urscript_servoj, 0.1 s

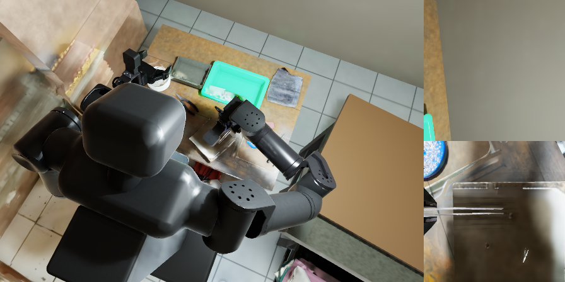R joints -39 -44 72 -112 46 -4 85, 359 -130 71, 13 -6 -99, 39 92 0, 9. L joints 23 9 3 -136 9 38 -6, 464 215 219, 95 -18 -25, -18 -98 1, 107. Camera -18 -194 1112, 27 11 -96, 38 -92 0
servoj([-0.6880, -0.7758, 1.2568, -1.9597, 0.8105, -0.0631, 1.4762]) # right
rq_move(234) # right
servoj([0.3933, 0.1620, 0.0468, -2.3749, 0.1635, 0.6713, -0.1010]) # left
rq_move(0) # left

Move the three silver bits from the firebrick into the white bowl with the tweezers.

servoj([-0.8008, -0.6785, 1.3231, -1.8610, 0.8235, -0.3302, 1.4240]) # right
rq_move(238) # right
